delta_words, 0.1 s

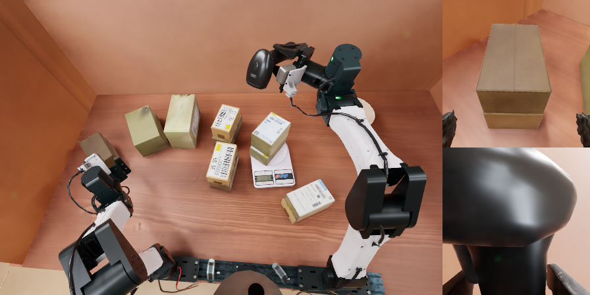R 108 430 529, -80 -7 60, 22 -96 18, 55. L -478 680 330, -57 39 72, 79 0 62, 91. Camera 822, -8 86 50, 100 9 0

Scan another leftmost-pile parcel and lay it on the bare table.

R right 0 close 39 L left 9 up 11 away 3 tipaway 1 ccw 1 tipleft 1 open 1
